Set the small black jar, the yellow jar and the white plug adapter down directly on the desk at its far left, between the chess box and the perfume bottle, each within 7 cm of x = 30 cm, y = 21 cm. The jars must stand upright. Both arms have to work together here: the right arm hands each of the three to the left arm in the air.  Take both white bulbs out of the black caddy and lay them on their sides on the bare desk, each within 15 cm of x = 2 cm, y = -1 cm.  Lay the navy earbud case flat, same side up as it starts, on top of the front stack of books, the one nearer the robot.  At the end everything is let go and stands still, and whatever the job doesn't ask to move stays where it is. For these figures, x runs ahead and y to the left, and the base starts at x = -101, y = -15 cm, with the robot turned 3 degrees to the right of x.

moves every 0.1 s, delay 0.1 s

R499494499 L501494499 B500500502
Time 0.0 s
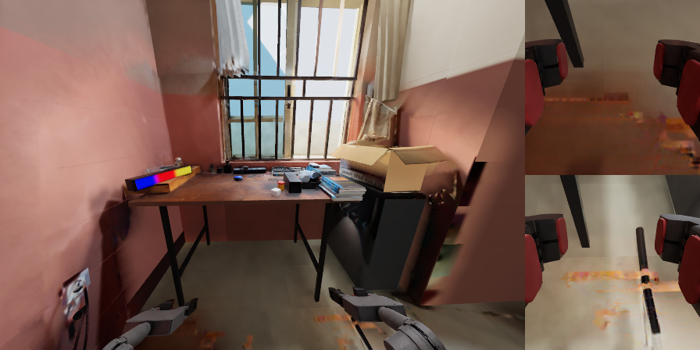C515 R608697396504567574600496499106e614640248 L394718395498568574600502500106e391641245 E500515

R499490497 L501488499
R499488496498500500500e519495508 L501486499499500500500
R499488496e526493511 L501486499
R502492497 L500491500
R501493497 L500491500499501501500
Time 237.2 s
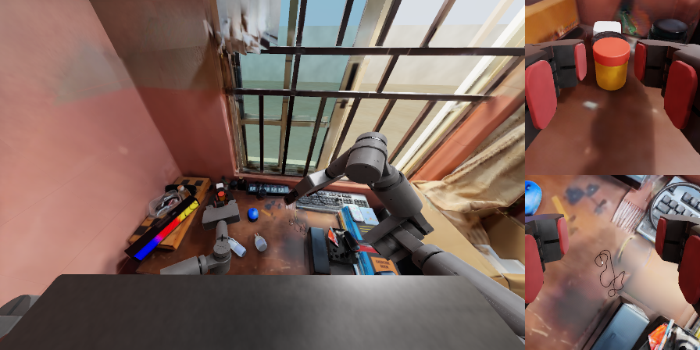C543 R546647369484591538591499542106e605595302 L434687404475538589597503526070e409631264 E500543

L502492491
L502491491500500500508
L502491491500500500508
L502492490
L502492491500500500507
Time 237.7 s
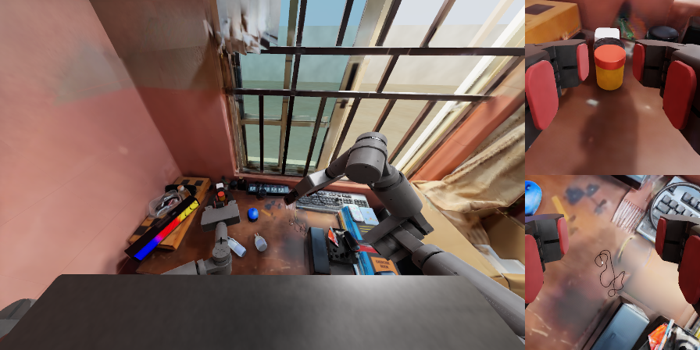C543 R546647369484591538591499542106e605595302 L435682399475538589597503526062e408633260 E500543

L502492491500500500540
L502491491500500500536e505503489
L502491491500500500517e505502488
L502492491
L502495495
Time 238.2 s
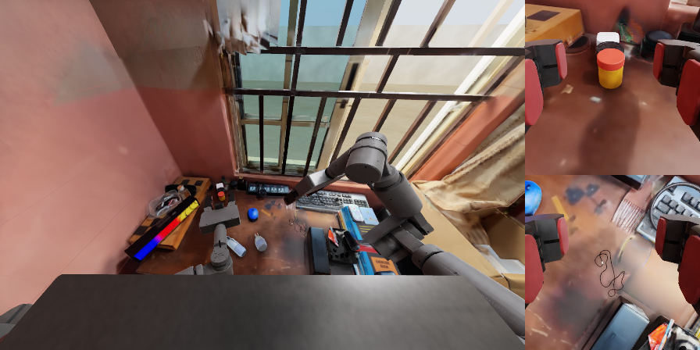C543 R546647369484591538591499542106e605595302 L436678394475538589597503526106e409634256 E500543

hold
hold
hold
hold
hold
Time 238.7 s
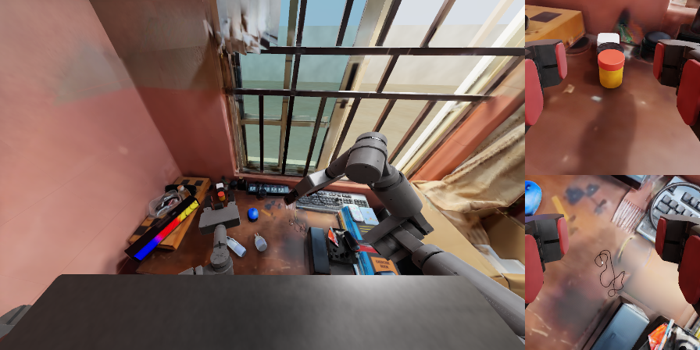C543 R546647369484591538591499542106e605595302 L436677394475538589597503526106e409634255 E500543

hold
hold
hold
hold
hold
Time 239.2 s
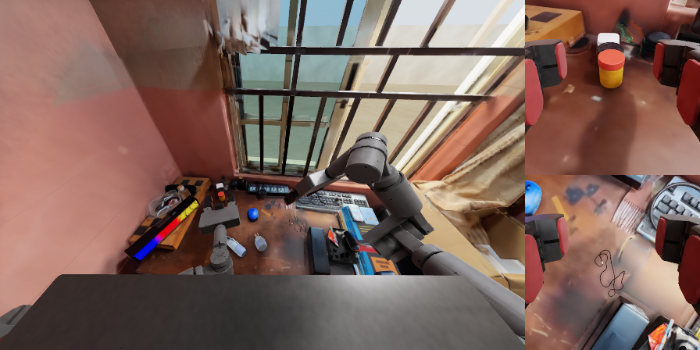C543 R546647369484591538591499542106e605595302 L436677394475538589597504526106e409634255 E500543

hold
hold
hold
hold
hold
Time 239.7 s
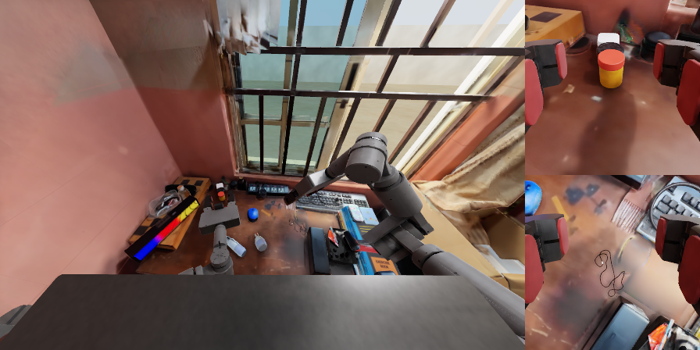C543 R546647369484591538591499542106e605595302 L436677394475538589597504526106e409634255 E500543

done
